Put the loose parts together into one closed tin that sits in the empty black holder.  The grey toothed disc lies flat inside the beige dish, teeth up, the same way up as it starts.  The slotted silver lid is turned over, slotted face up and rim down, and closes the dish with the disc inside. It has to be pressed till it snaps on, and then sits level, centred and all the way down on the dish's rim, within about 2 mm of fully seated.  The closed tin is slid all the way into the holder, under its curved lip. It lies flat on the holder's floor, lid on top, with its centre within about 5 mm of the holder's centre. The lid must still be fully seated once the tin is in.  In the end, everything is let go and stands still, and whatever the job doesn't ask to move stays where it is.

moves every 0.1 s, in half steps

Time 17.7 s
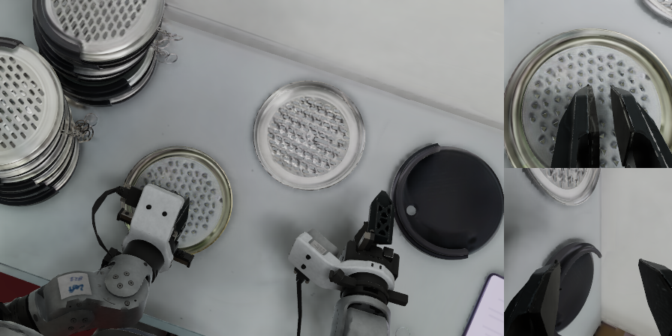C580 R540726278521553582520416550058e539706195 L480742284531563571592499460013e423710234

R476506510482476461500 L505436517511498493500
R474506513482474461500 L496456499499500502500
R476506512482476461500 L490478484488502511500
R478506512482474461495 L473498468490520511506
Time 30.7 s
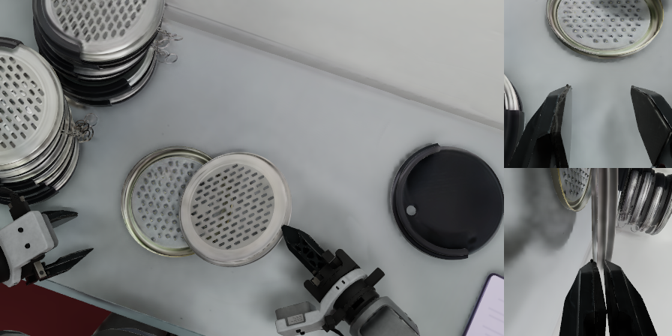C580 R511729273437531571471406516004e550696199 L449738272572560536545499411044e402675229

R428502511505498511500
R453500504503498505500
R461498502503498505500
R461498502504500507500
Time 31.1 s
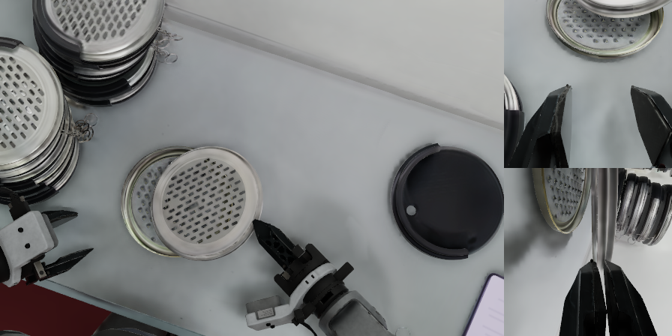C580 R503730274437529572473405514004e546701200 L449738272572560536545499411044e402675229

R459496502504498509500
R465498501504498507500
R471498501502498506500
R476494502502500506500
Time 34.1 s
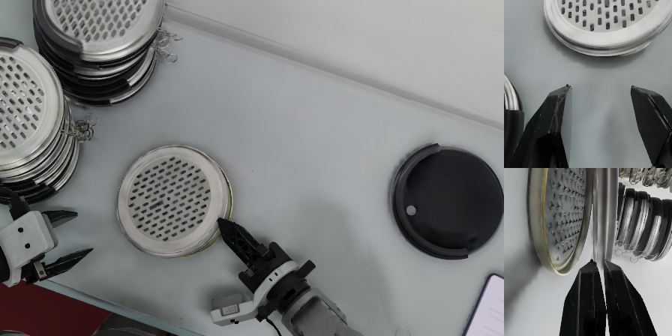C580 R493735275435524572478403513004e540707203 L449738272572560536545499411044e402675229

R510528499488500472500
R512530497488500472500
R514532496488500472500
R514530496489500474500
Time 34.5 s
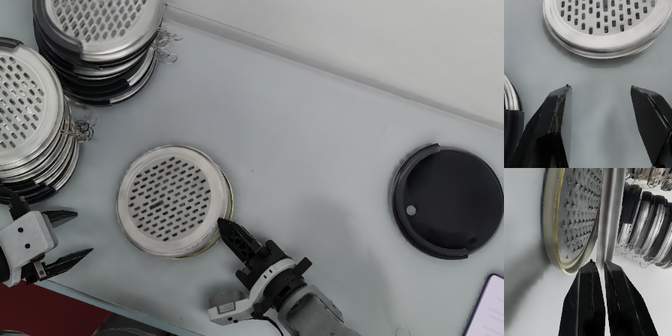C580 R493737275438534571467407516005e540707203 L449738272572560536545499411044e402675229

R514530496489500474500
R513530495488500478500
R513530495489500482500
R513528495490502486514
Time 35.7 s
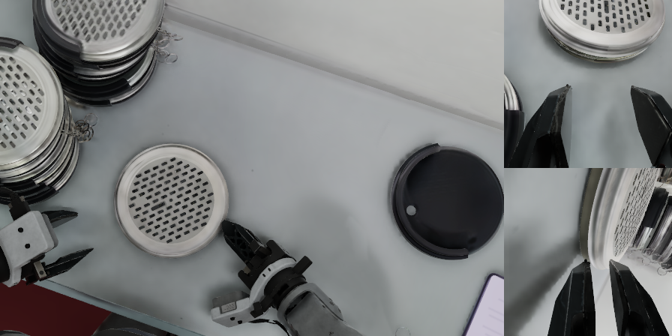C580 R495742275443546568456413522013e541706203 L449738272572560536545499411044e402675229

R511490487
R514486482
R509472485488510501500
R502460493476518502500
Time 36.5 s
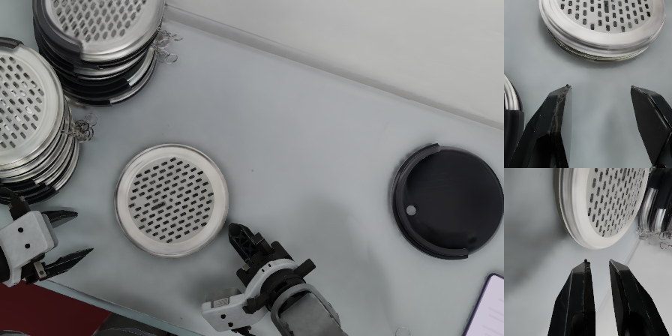C580 R497732273455564563460423550013e540706203 L449738272572560536545499411044e402675229

R482486511463524501500
R478498512463524499500
R472508512461524500500
R476514512460526498500
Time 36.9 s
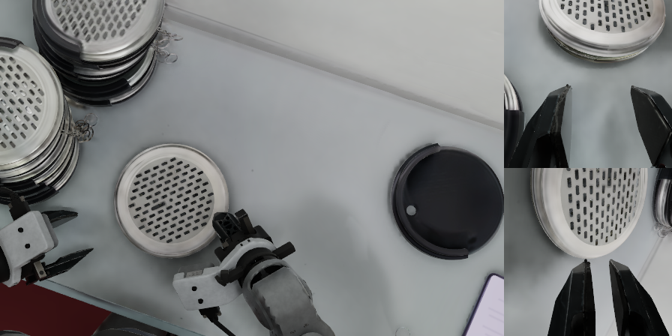C580 R492731275463576553470436571013e532710212 L449738272572560536545499411044e402675229

R476514512460526496500
R476514512462526496500
R476514512462526496500
R476516512462526496500
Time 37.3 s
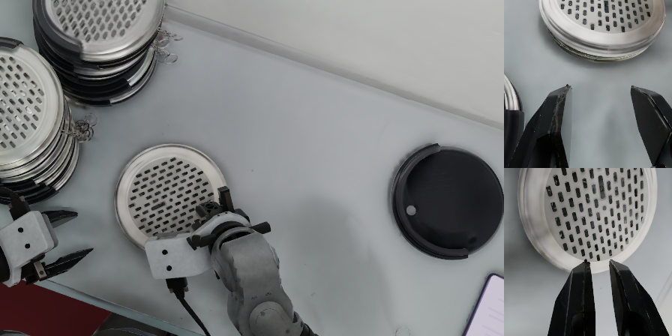C580 R487732278471587539481455587013e523710223 L449738272572560536545499411044e402675229

R476514512460526498500e468474566
R476514512460526498500e477462570
R475514509462524498500
R472514503465520501500
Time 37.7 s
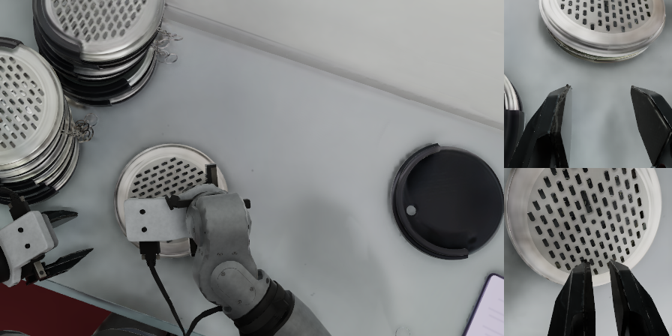C580 R483733282477594524493474596013e518704234 L449738272572560536545499411044e402675229

R478514502471518499500
R487510499482512501500
R488506501485510500500
R486502504485510500500e493472527
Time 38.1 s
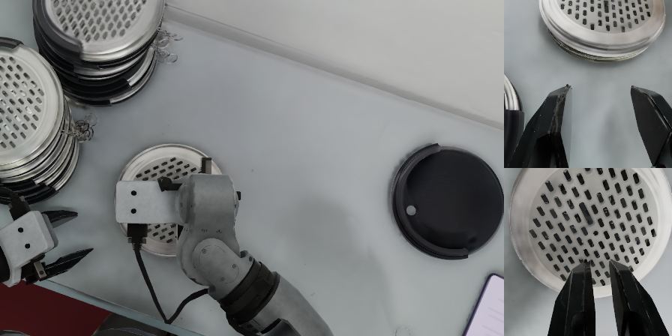C580 R482735282479597515501485599013e515701238 L449738272572560536545499411044e402675229

R481500507484510500500e486464533
R483506505482512501500
R488508501485508500500
R492502502492504500500
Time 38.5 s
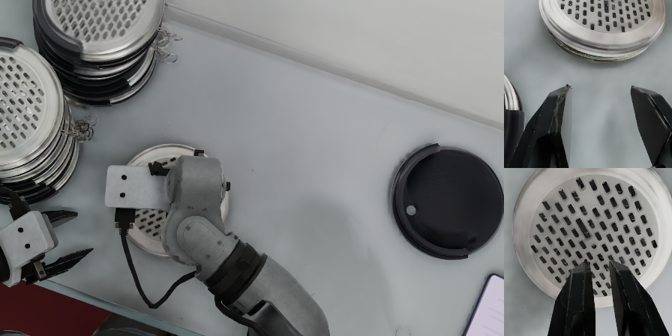C580 R479736283480598506507495600013e513696243 L449738272572560536545499411044e402675229

hold
R494496502
R495494503
R495494503
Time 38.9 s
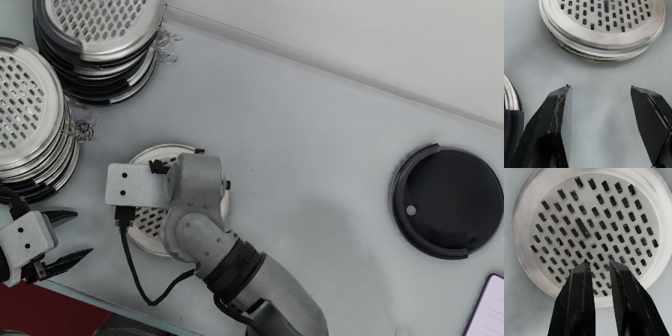C580 R479736283479598505507496600013e512696243 L449738272572560536545499411044e402675229

R497496503
hold
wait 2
R493514498
R486528495
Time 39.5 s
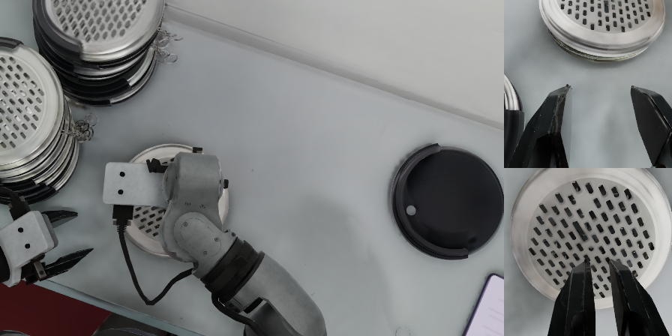C580 R478736283479598506507495600013e512696243 L449738272572560536545499411044e402675229

R488536493
R494534493
R504530491e512504497
R511528487e520506497
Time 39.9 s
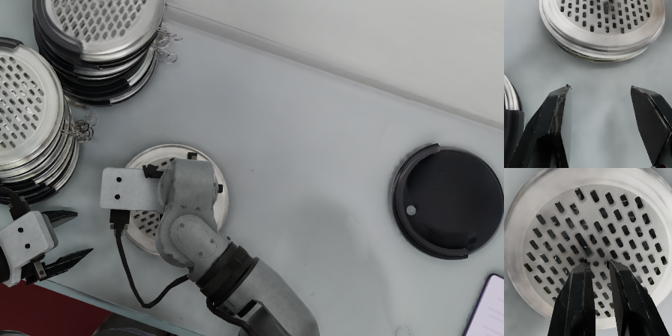C580 R476740283479598507506494600013e510697242 L449738272572560536545499411044e402675229

R516530481
R518530481
R523536477
R526542473495504497500
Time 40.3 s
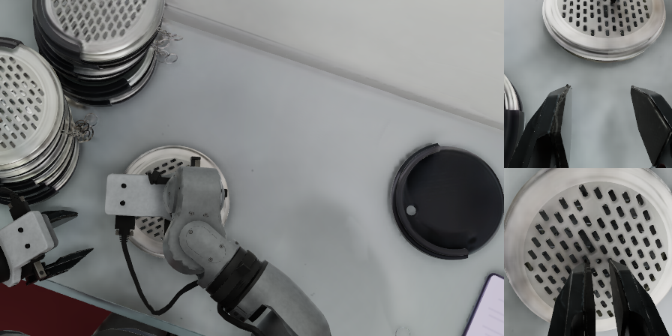C580 R477742282477597510505491600013e513698242 L449738272572560536545499411044e402675229

R530546471493504496500
R535554468490506494500e526516483
R540562463488506493500e526516481
R545570457486508493500
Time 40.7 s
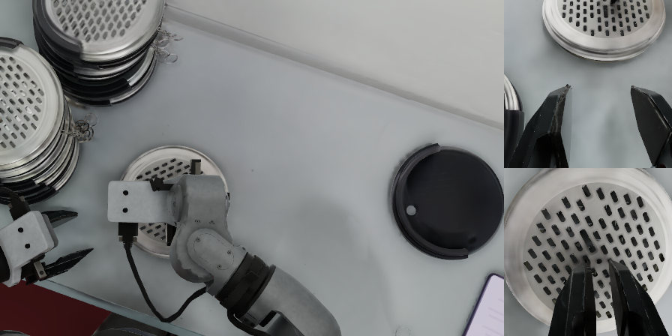C580 R477741282474595514502486599013e516699241 L449738272572560536545499411044e402675229

R543568460483510492500
R544568462479512491500
R530548473479512489500
R516528483479512489500
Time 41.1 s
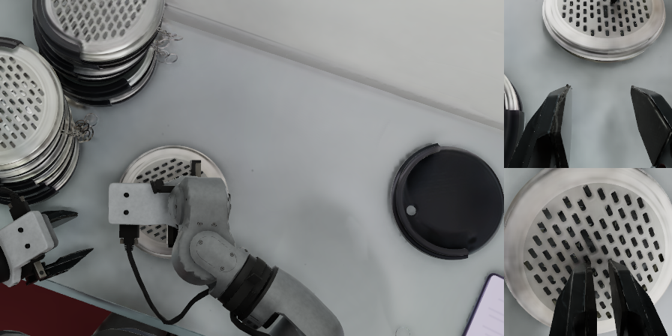C580 R477741282474596514501486599012e516698241 L449738272572560536545499411044e402675229

R503508495479512489500
R491490504482512494500
R494472502487508497500
R498454499494504500500
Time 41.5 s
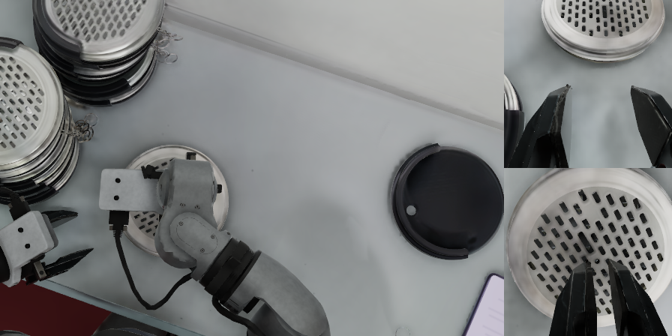C580 R476739283479598506506495600012e512694245 L449738272572560536545499411044e402675229

R501464498
R504484499e511484510
R504498501e508490506
hold
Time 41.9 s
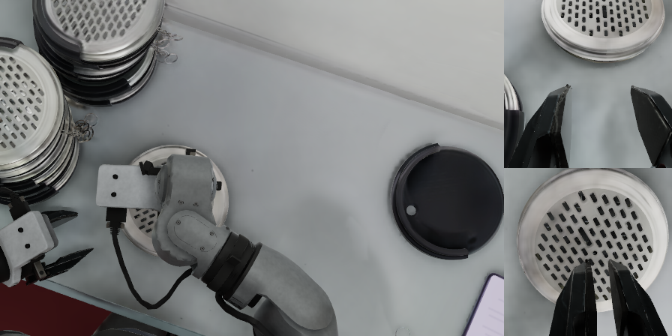C580 R476735282479598506506495600012e514692246 L449738272572560536545499411044e402675229

hold
hold
hold
R530494496501506504500
R560488491502510506500
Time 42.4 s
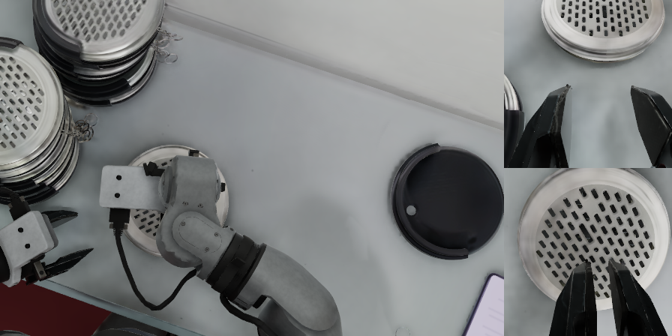C580 R480735282479597506508495600012e516692246 L449738272572560536545499411044e402675229

R571484487500510508500
R566480485501508510500
R567478487503508510500e580488481
R567480487503510510500e577482478
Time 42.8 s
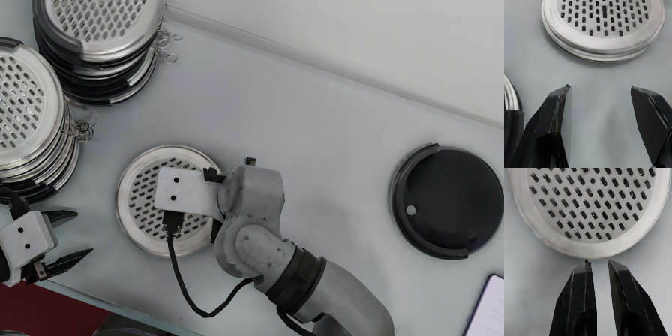C580 R494733280476597509516495599012e530693242 L449738272572560536545499411044e402675229

R563482481499508513500
R564482483499508513500
R567482489501508512500
R568482490503508512500
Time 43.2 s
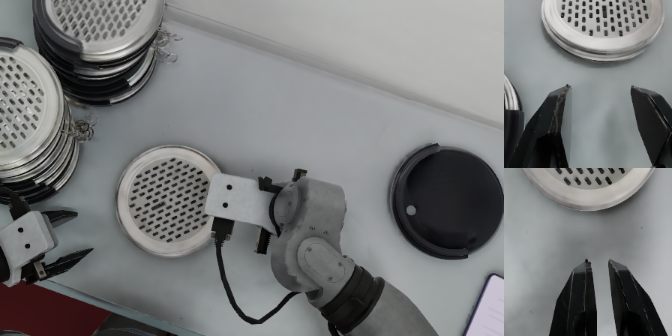C580 R507731277471595510522496598012e542691235 L449738272572560536545499411044e402675229

R572486489503510512500e556480454
R572486491503510510500e552474455
R570490490501510512507
R568494490502510514507
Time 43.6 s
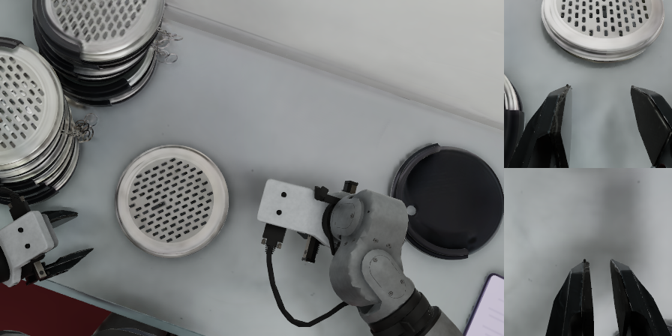C580 R520730274467594512527497596017e550688227 L449738272572560536545499411044e402675229

R574496491501510512505
R577496494503510512507
R579500494503512512507
R579502494503512510500
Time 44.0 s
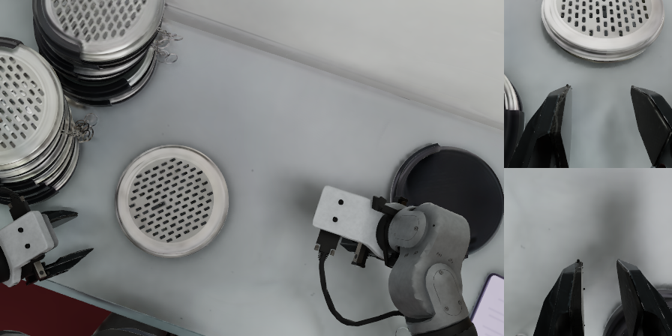C580 R533731272463592514533499594025e554687220 L449738272572560536545499411044e402675229

R579502494504512509507e518478473
R580504491504512509507e515478478
R577506488503512510500
R550504495502508508500
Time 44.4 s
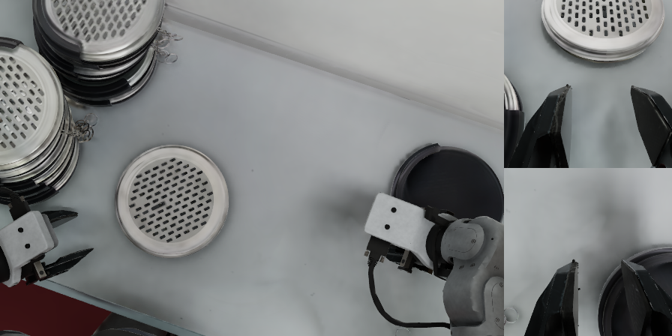C580 R545733270460590517538500593032e556684216 L449738272572560536545499411044e402675229

R547500496502508506507
R544500495502508506507
R543498497502510506500
R537496499503508505500
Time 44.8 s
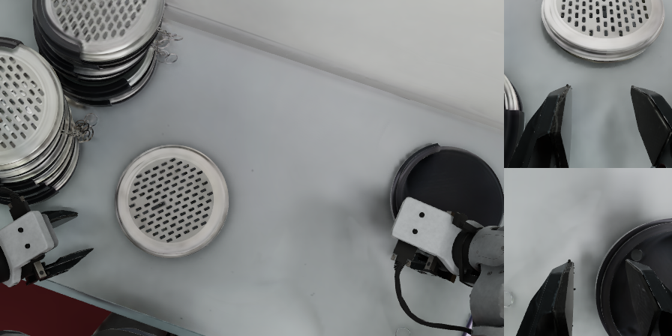C580 R552734269458589517541502591038e556684216 L449738272572560536545499411044e402675229

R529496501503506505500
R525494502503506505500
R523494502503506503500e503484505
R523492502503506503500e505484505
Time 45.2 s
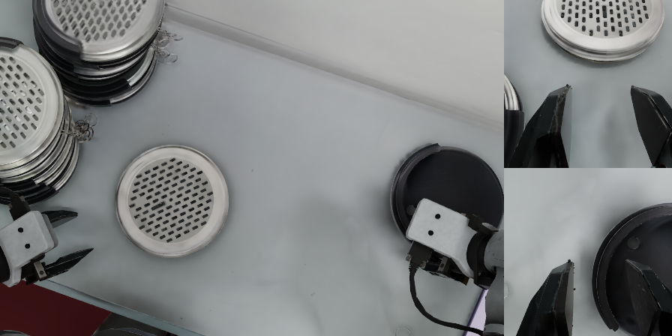C580 R555734268457588518542502591038e556684217 L449738272572560536545499411044e402675229

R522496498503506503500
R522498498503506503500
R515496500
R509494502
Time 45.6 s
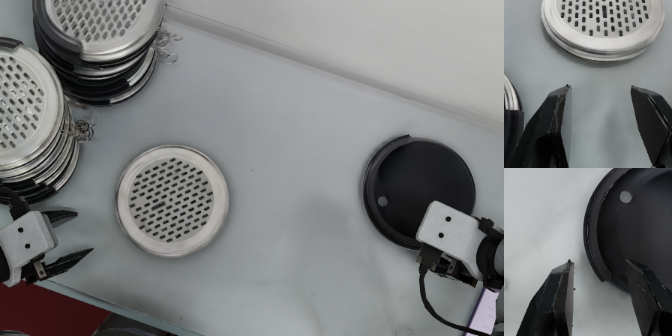C580 R557735268457588519543502590038e556683218 L449738272572560536545499411044e402675229

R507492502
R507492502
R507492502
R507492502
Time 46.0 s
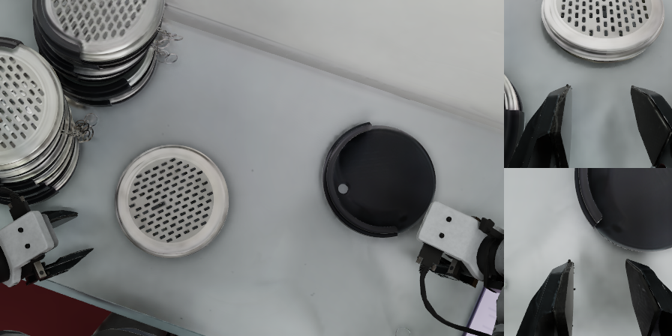C580 R557735268456588519544502590038e556683218 L449738272572560536545499411044e402675229

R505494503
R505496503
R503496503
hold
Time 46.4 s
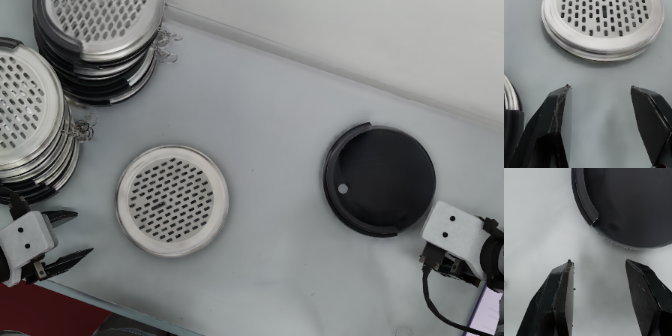C580 R558734268456588521545501589038e557683218 L449738272572560536545499411044e402675229

hold
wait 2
R471502508
R442506515500502500500
R426508517
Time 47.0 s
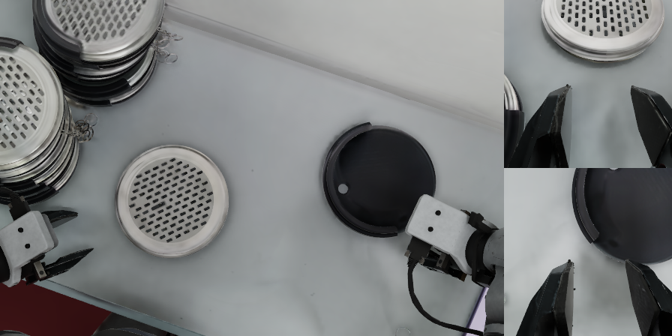C580 R552734270456587522545500589038e557683217 L449738272572560536545499411044e402675229

R422512516498504501500
R424512516
R427514515498504501500
R447512510
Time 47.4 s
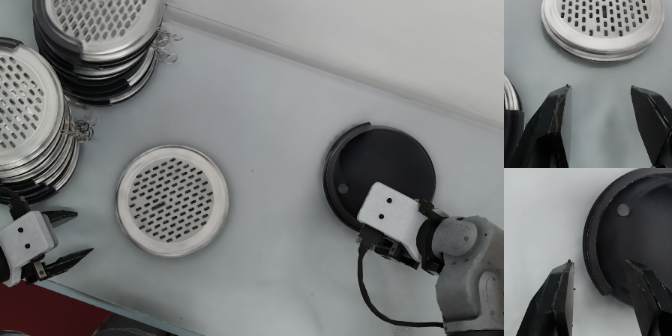C580 R540735274457587522547500589038e556685218 L449738272572560536545499411044e402675229

R464520505
R474526503
R476530504
R482528501
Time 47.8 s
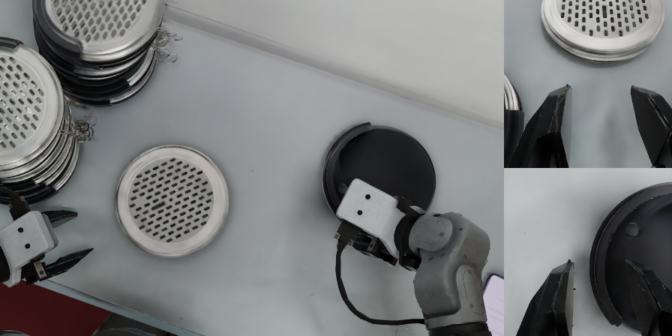C580 R535738275456587522547501588038e554687219 L449738272572560536545499411044e402675229

R490522501
R497520497
R499522496
R499524496
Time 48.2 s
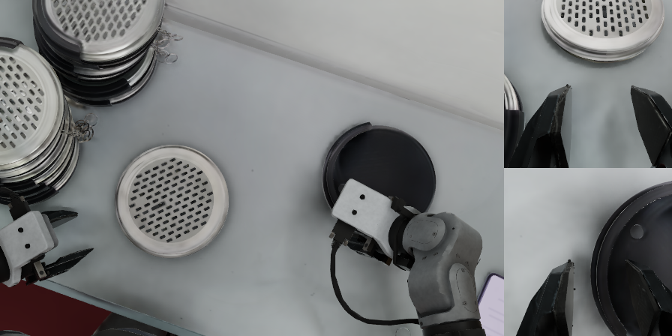C580 R534741275457587522548501588038e554688219 L449738272572560536545499411044e402675229

R498524499
R499524498
R499520496
R499514496498500499462
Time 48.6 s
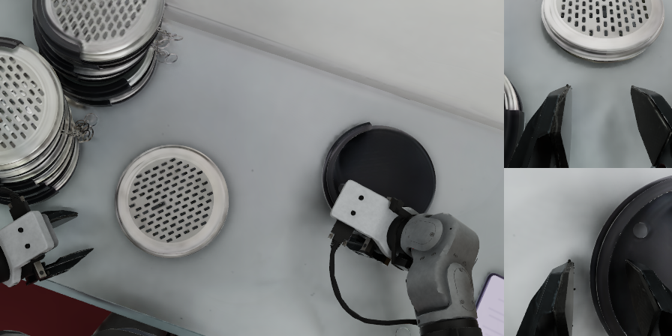C580 R535743275457587522548501588038e553689220 L449738272572560536545499411044e402675229

R497508497498500499462
R497508497498500499476
R499506496499500498487
R499506496499500498487
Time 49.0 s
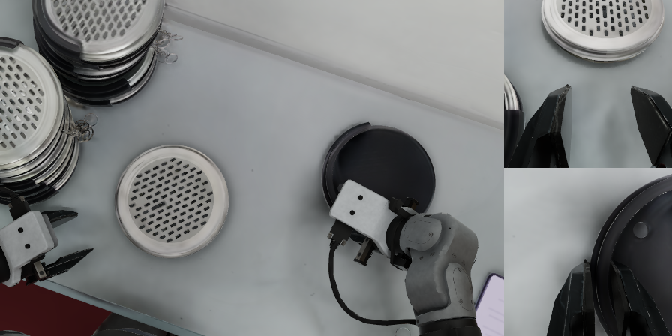C580 R534743275457587522548501588014e553690220 L449738272572560536545499411044e402675229

R499506496499500498487
R499506496
R499506496
R499506496
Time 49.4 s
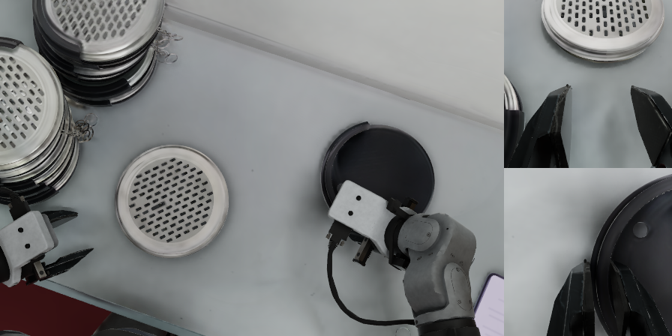C580 R534743275457588523547500588014e553690220 L449738272572560536545499411044e402675229

R501504496
R499504496
R499504496
R499504496
R499504496
R499504496
R499504496
R499504496
R499504496
R499504496
R493478496498504501490
R484454496498510501490
R464458497499524502490
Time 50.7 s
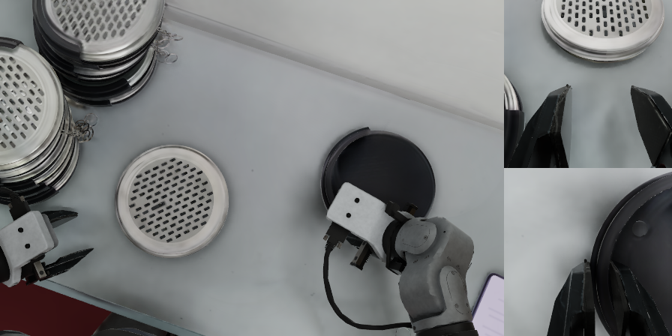C580 R533741274460589522552502585014e553690219 L449738272572560536545499411044e402675229

R444468507505536503490
R434486507505542503490
R435488505504544501490
R444490507504544499490
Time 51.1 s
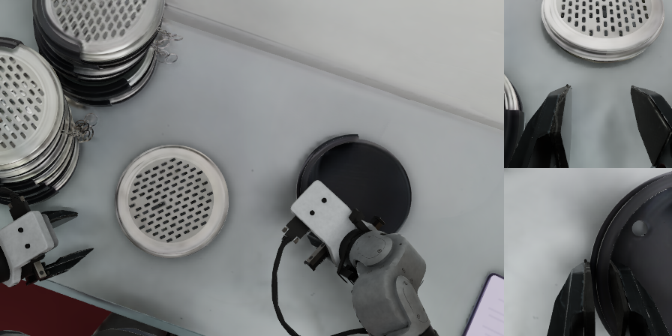C580 R523740273464588531569503572014e550694218 L449738272572560536545499411044e402675229

R452490504504540499490
R467490507505530497490
R479496506505522497490
R483502507505516497490
